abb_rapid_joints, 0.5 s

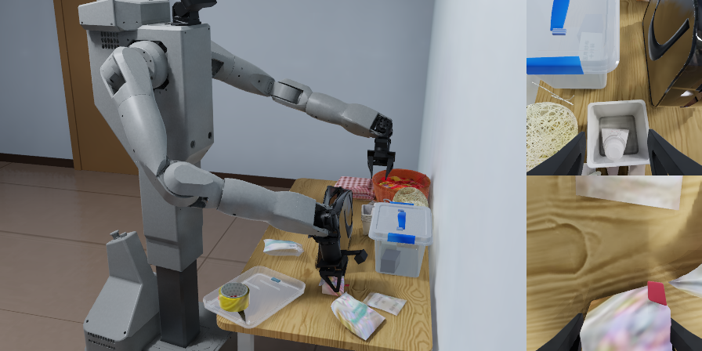R joints -43 -26 60 60 -92 -49 -40, 700 -171 24, 25 1 -97, 3 -100 0, 55. L joints 50 47 -56 -58 26 0 72, 700 312 213, 12 -74 -67, -99 -16 1, 48. Torso joints -227. Base. Head 0 57. Camera 1086 -1591 907, -38 86 -34, 91 41 0
T_ROB_R: MoveAbsJ [-42.6,-26.2,60.2,59.7,-92.3,-49.3,-40.3], vmax, fine, tool0;
T_ROB_R: g_MoveTo 54.7;
T_ROB_L: MoveAbsJ [49.7,47.2,-56.1,-57.6,26.1,0.2,71.5], vmax, fine, tool0;
T_ROB_L: g_MoveTo 47.6;
Set_torso [-227.3];
Set_base [0.0,0.0,0.0];
Set_head [0.0,57.0];

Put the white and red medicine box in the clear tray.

T_ROB_R: MoveAbsJ [-42.6,-26.2,60.2,59.6,-92.3,-49.3,-40.2], vmax, fine, tool0;
T_ROB_R: g_MoveTo 38.4;
T_ROB_L: g_MoveTo 48.1;
